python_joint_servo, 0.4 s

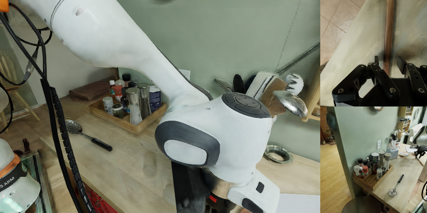R joints -32 30 -18 -110 15 138 -22, 397 -479 23, -2 0 -100, 63 78 -1, 44. Camera 178 -556 478, 55 67 -50, 77 -64 -2
arm.servo_j([-0.566, 0.516, -0.323, -1.923, 0.262, 2.402, -0.379])
arm.gripper.move(0.044)

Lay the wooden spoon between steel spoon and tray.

arm.servo_j([-0.569, 0.530, -0.316, -1.924, 0.270, 2.416, -0.385])
arm.gripper.move(0.045)
